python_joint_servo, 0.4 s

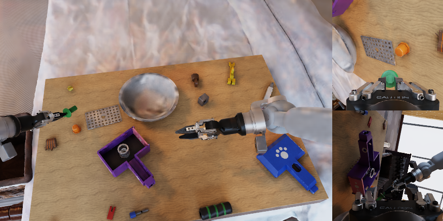R joints -135 -50 58 84 -43 28 61, 451 -50 254, -6 97 -25, -19 23 95, 58. L joints 120 32 -38 -83 33 -13 -29, 572 365 166, 59 -50 -64, -6 76 -64, 16. Camera 86 -6 977, 53 0 -85, 0 -100 0
right.servo_j([-2.361, -0.874, 1.010, 1.465, -0.759, 0.491, 1.072])
right.gripper.move(0.058)
left.servo_j([2.086, 0.566, -0.670, -1.446, 0.578, -0.228, -0.513])
left.gripper.move(0.016)

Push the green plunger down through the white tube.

right.gripper.move(0.059)
left.servo_j([1.892, 0.650, -0.623, -1.629, 0.390, -0.342, -0.204])
left.gripper.move(0.001)
